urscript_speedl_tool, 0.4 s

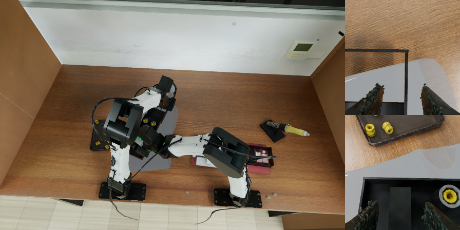R -154 844 362, -65 68 34, 39 -10 92, 43. L -12 855 594, 19 88 44, 92 0 -39, 39. Camera 925, 1 85 52, 100 -2 0

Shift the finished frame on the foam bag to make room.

speedl(in_tool([0.000, 0.000, 0.007, 0.00, -0.01, 0.00]), a=5) # right
rq_move(136) # right
speedl(in_tool([-0.012, 0.000, 0.032, 0.00, -0.01, 0.01]), a=5) # left
rq_move(152) # left
